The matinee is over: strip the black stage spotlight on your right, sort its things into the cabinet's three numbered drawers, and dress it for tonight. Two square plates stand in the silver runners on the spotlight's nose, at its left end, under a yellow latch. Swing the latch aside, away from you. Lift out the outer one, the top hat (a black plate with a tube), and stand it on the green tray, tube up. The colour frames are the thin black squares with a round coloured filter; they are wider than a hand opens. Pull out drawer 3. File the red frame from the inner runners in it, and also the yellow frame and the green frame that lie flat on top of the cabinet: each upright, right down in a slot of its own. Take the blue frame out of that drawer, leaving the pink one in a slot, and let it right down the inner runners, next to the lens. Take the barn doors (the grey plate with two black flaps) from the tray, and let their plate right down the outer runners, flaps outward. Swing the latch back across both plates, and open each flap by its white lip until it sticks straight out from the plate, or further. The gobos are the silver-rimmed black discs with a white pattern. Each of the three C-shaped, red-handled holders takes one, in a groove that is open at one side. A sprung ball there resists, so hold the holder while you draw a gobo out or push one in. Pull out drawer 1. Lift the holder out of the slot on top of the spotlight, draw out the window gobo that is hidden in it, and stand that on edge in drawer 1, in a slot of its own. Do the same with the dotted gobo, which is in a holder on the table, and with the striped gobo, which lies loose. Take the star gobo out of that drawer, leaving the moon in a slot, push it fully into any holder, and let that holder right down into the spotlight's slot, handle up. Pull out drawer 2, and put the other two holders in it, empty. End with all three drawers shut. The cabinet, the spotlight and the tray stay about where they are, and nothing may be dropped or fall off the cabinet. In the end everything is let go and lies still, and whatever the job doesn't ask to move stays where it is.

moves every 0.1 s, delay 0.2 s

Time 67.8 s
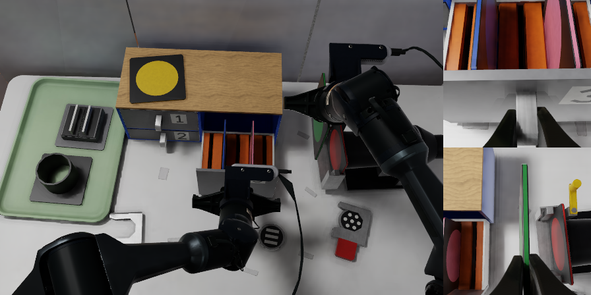C564 R543667354503588548600499496004 L506712334503570571600499497012

L497502497
L497502498
L497502499
L497502499
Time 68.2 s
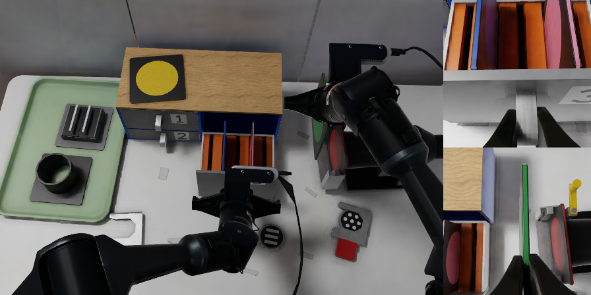C564 R543667354503588548600499496004 L506712334503570571600499496012

R484504498 L497502499499500501518
R468508497502500500497 L497502499499500501518
R452512495504501500497 L497502499499500501515
R443514494505501501497 L502497502
R453512496505501501497 L503495503
R465509498504500501497 L503496503
